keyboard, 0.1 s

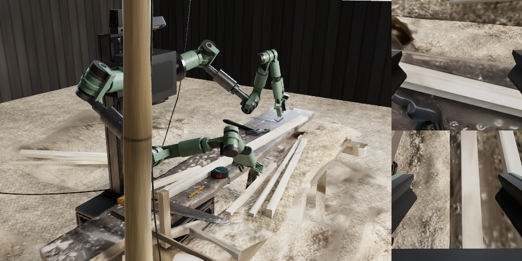R 237 762 1569, 32 76 56, 87 0 -50, 65. L 477 669 2104, 21 98 -2, -44 8 -89, 75. Camera 845, 0 34 94, 100 0 0

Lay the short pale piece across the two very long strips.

R> a2 r2 w2 e1
